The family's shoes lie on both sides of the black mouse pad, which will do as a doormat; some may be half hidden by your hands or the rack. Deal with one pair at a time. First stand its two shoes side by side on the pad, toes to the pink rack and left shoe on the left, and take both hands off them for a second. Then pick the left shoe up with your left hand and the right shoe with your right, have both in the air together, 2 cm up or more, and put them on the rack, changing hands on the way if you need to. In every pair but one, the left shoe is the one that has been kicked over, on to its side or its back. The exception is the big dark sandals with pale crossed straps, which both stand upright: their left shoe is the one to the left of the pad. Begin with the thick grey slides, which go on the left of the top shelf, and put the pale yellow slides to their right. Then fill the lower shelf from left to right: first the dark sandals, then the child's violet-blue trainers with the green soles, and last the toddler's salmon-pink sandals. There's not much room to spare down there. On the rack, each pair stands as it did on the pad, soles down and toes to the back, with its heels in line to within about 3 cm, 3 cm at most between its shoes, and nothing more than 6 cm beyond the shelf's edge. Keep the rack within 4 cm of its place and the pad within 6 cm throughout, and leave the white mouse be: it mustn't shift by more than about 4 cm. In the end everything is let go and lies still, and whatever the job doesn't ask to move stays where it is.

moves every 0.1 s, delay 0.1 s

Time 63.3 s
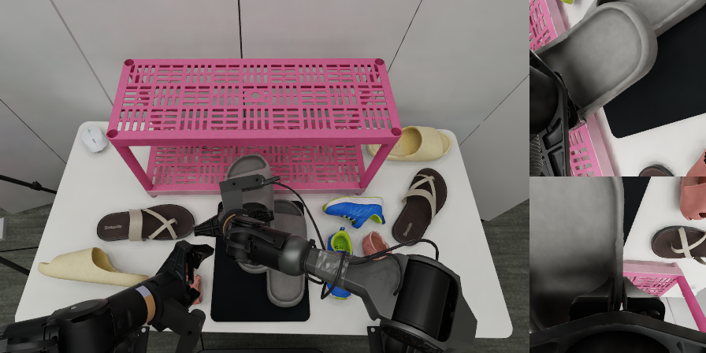C563 R480682319479585549404491474008 L472662283546574549466565432091

L513523493508515517507
L515522496508516517500
L516521498509516517500
L518519501509516517500
L520515504509516517500
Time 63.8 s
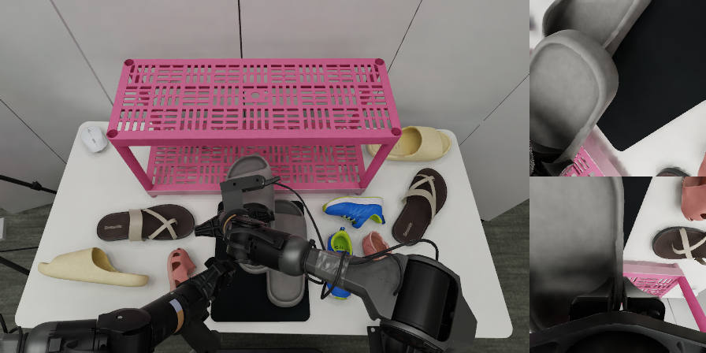C563 R480682319479585549404491475008 L477673279537581546437558449099

L523510509509515517500
L524506512509515516500
L523504516509514517500
L522502519510513518500
L514500516507508513500
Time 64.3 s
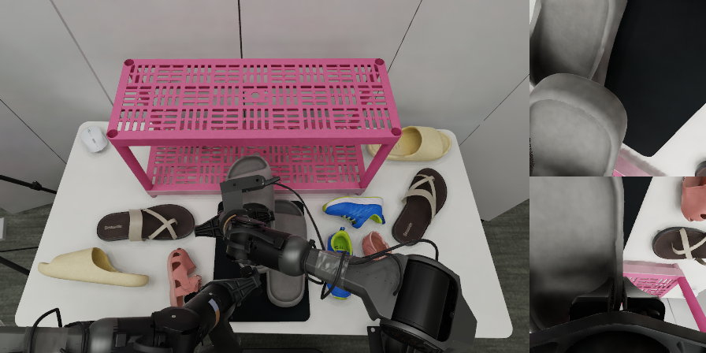C563 R480682318479585549404491474008 L486679281527584547414543472099

L510498516507506512500
L508497516507505512500
L508497516508505512500
L505497514507504509500
L504496513506503508500
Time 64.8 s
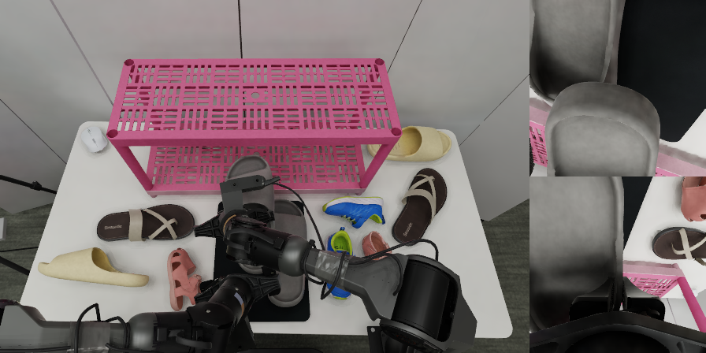C563 R480682318479585549404491474008 L492680285519584551406530485099

L505495512505502507500
L506495511505502507500
L505495512505502507500
L505495512506503508500
L504495510505502506500
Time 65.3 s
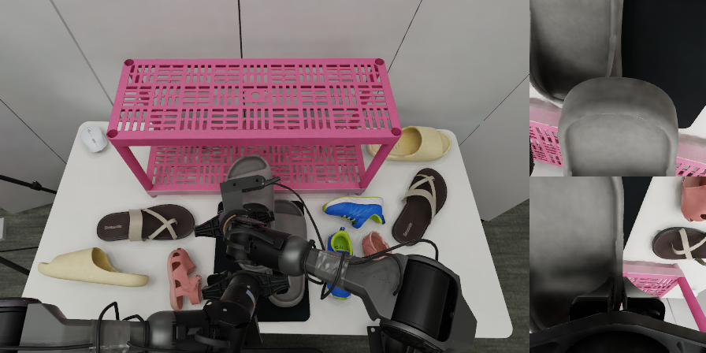C563 R480682318479585549404491474008 L494680287514583554403523491099

L501495509504500504500
L499495507503499502500
L499496506
L499496506
L499496507
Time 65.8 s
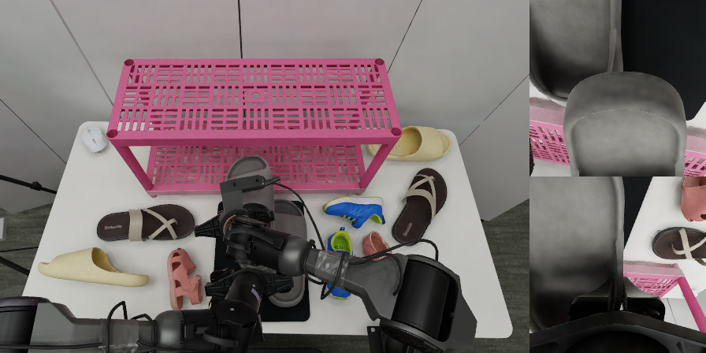C563 R480682318479585549404491474008 L495680289512582556402519493099

L499497505
L499498503
L499499502
hold
hold
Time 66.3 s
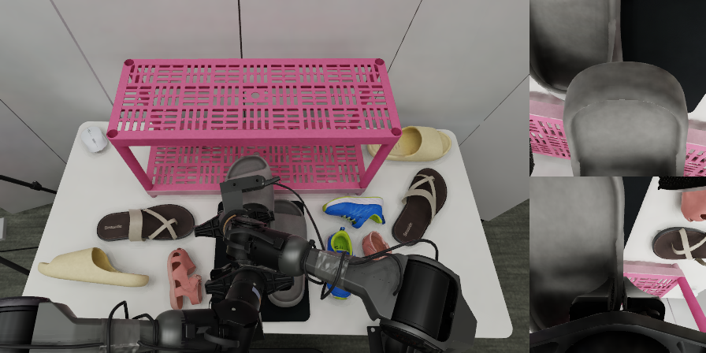C563 R480682318479585549404491474008 L495679290511581557402519493099

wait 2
R500499500 L491501498499496499500
R500499501500499499492 L482502495498493497500
L470504491497487495500
L461504487496483494500
R499498501 L457504485495479494500
R499498501 L456504483494477494500
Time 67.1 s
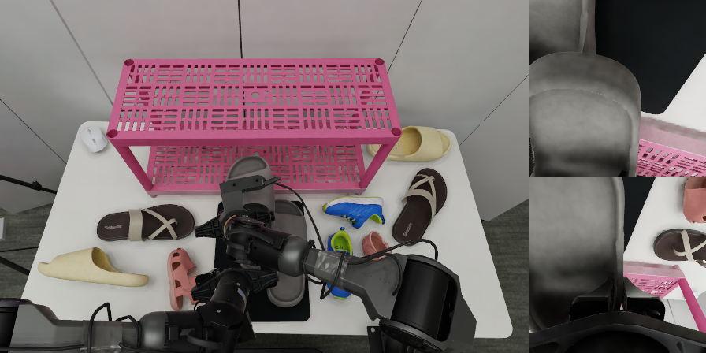C563 R481682318480585549404492474008 L486679289507582557405523479099

R499498500 L457503485493477493500
L457502487493477493500
L458501491493477492494
L458501495493476492494
L459500499493476492490
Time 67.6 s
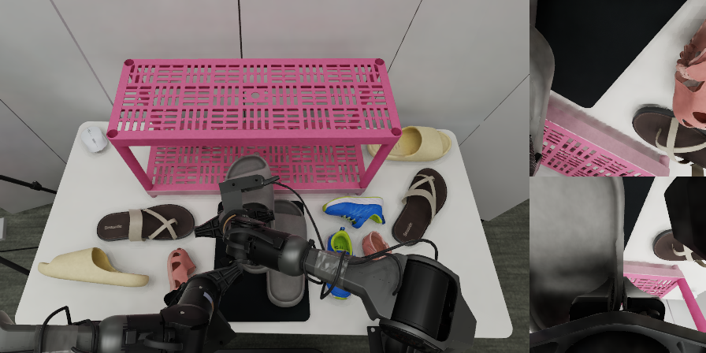C563 R480682318480585549404492473008 L470679285498586551419529449095

L461500501493477492493
L465500503493477492491
L468500505493477491493
L472499506493477491490
L476498507493478491493
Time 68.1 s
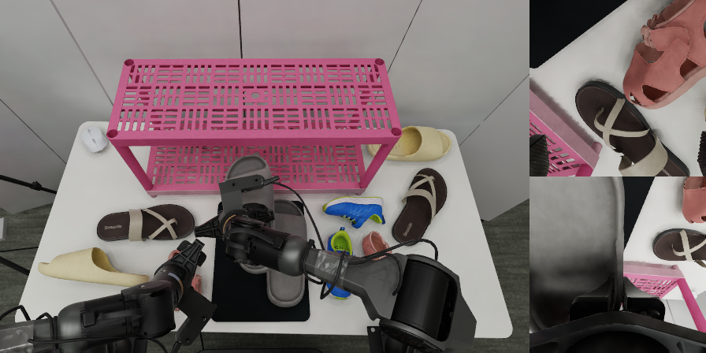C563 R480682318480585549404492473008 L456677288492590543445532423080

L482497507494479491491
L488496508495479490493
L495493510496478489490
L499492512496478489493
L503494513497478489490
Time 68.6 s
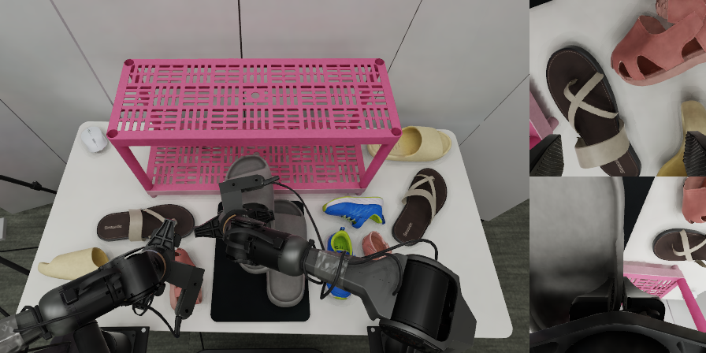C563 R480682318480585549404492473008 L448675294491594534478531407063

L504497512497478489493
L505499511498477488490
L506499512499478486493
L507500512500478485490
L508501513501479484493
